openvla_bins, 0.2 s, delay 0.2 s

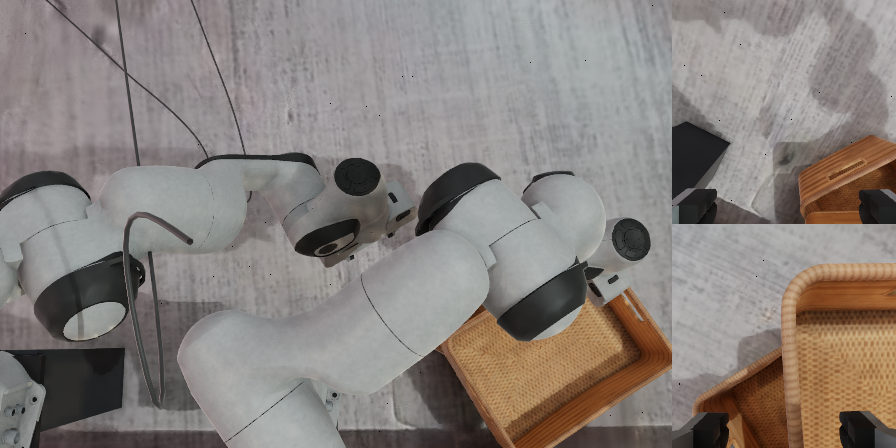R 468 78 1243, -1 19 98, 52 84 -16, 60. L 65 38 1182, 12 39 91, 87 -49 10, 78. Camera 1514, 0 -19 -98

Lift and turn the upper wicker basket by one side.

128 129 135 128 127 128 152 128 128 128 128 128 128 255
